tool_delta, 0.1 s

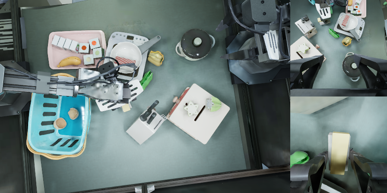R -79 733 34, -4 100 -3, -90 -4 -43, 36. L 193 484 166, -63 77 -9, -14 0 99, 62. Camera 774, 0 100 7, 100 0 0

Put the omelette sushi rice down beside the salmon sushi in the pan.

R481491456488507476464 L500500500500500500501
